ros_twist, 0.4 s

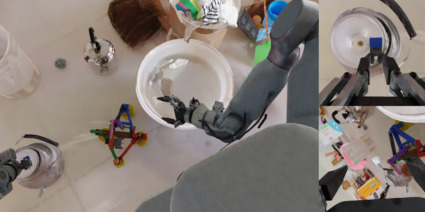R 360 -53 321, 67 60 -45, -61 9 -79, 99. L 409 533 224, 30 5 -95, 6 -100 -3, 19. Camera 110 68 1198, 28 -14 -95, -44 -90 0

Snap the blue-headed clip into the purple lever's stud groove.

right_twist: {linear: {x: -0.078, y: 0.074, z: 0.000}, angular: {x: 0.75, y: 0.96, z: -0.16}}
right_gripper: {position: 0.100}
left_twist: {linear: {x: 0.000, y: 0.000, z: 0.000}, angular: {x: 0.00, y: 0.00, z: 0.00}}
left_gripper: {position: 0.000}
